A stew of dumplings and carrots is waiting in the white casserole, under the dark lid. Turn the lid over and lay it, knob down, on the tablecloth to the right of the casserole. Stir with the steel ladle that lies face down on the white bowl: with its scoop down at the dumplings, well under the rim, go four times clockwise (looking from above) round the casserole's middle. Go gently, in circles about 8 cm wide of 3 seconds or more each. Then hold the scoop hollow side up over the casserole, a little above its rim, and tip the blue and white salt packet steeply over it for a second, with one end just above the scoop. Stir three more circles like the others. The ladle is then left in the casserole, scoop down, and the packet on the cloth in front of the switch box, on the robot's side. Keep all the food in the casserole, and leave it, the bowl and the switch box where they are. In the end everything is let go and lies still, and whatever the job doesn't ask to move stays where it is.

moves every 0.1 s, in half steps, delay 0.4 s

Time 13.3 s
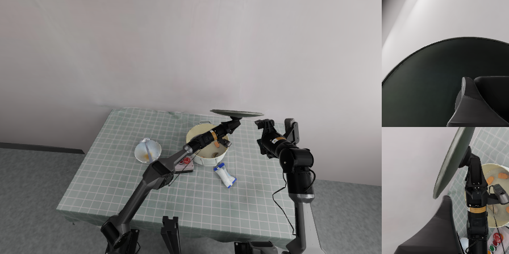C549 R571629362491550586523585453071 L568667406589475539485564576040

R500498518492506515500 L496418468535504492490
R500500518490508517500 L496420466537506491490
R500502518490508517500 L496420466535506492490
R499504512493506511500 L494418470529506490490
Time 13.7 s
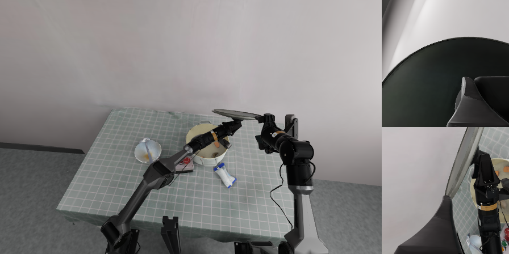C549 R570627365490552585513585450071 L569667404590474535484555582040

R503504508497504504500 L491418477523504489490
R503502506 L489418479519504488490
R502502504 L487418479516504486490
R502502504 L488418481516504486490
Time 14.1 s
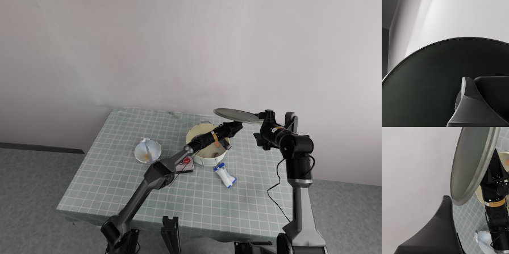C549 R570627367488554583504584446071 L570667403591473531484546587040

R500502504 L490428483514502486490
R502502504 L490442485511502491490
R502502504 L495464491507500493490
R502502502 L498488498
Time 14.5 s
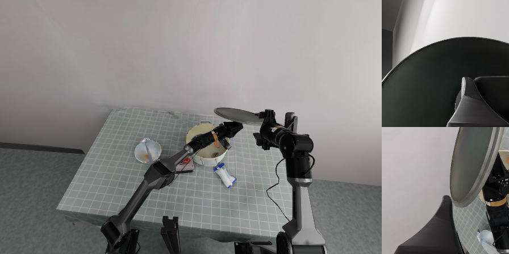C549 R570627367488554583503584446071 L570665402591471529486543589040

L500506504
L503514506
L504514503
L504514503
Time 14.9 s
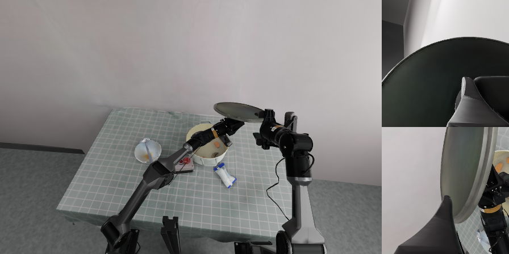C549 R570627368488555583503584445071 L569655400590464526489537592040

R501504506500502502500 L502514504
R499508512499502504500 L502512502
R499516528499506508500 L502508502
R499522542499508510500 L502504500
R497528555501510512500
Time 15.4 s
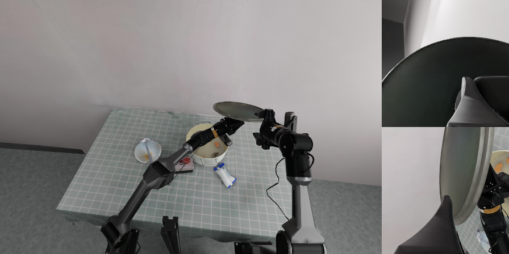C549 R570627368488555583503584445071 L569656400590464526489538592040

R495534557501510510500
R494528547501508508500
R493524539501504506500
R492520533
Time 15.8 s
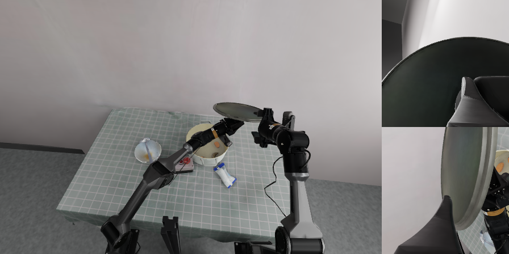C549 R570631373489556582497583444071 L569657400590465527488539591040

R492518531
R491516527502502504500
R492512519
R494510515502502502490
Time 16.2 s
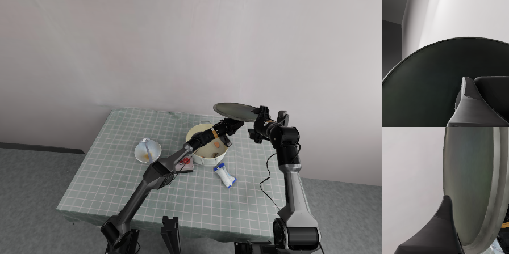C549 R570635380490556582492582443071 L569657400590465527488539591040

R494510515502500502490
R494510517502500500495
R494512517
R494510513502500500479
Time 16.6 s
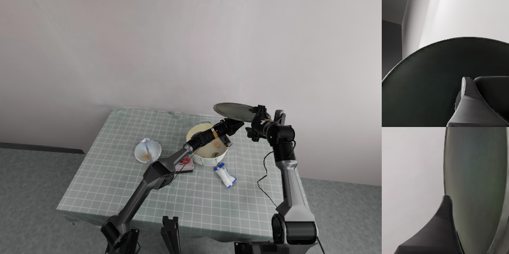C549 R569638384490556583491582444066 L569657400590465527488539591040

R493506511502500502479
R495502507502500502470
R495502505500500502479
R494500503502500502491
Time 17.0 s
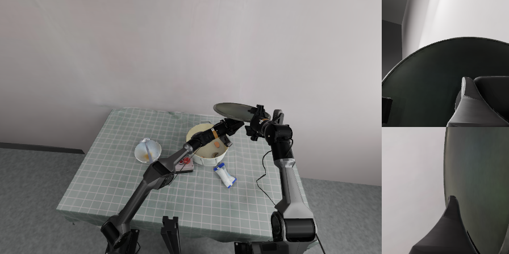C549 R569639386490556583491582444050 L569657400590465527488539591040

R494500503
R494500503
R494500501
R494500501500500500480
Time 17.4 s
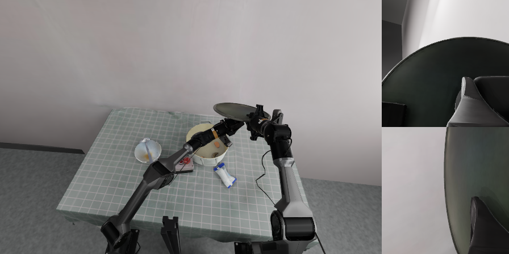C549 R569640386491555583491582444021 L569657400590465527488539591040

R496500500500500500479
R496500500500498500480
hold
hold
hold
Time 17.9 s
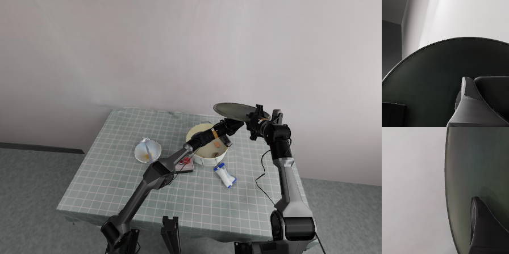C549 R569640387491555583491583444021 L569657400590465527488539591040

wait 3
L500498500500500500532
L500498500500500500532
L502504502500500502522
R501492496 L502512502
R501492496 L502512504
